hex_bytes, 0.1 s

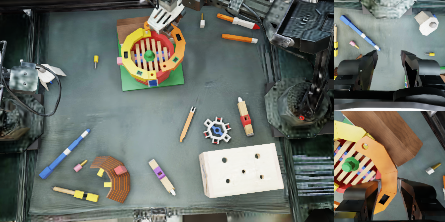R 17 759 441, 1 100 0, 62 -1 79, 27. L -367 624 178, 3 100 1, -6 -1 100, 38. Camera 901, 0 97 23, 100 0 0

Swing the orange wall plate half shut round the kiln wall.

801801826800800800FFF800800800800800800620
